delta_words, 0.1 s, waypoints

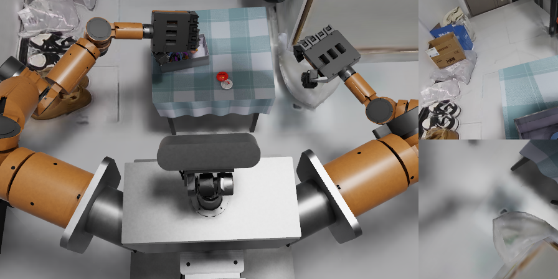R 323 1156 681, -8 99 8, -5 7 -100, 52, tips -94 -74 149, -106 -127 153, -80 -143 151, -37 -90 43, -19 -109 35. L -121 1159 804, -24 77 59, 82 -17 55, 44, tips -93 73 150, -107 128 150, -72 134 150, -37 90 43, -19 109 34. Camera 1279, -1 94 34, 100 1 0

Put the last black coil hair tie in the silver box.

R down 1 near 1 tipaway 0 close 1t501499499i500500500m499499500r500500500l500500499 L left 17 up 3 away 9 tipaway 1 tipleft 2 close 2t498500501i500500500m500500500r500500500l500500500
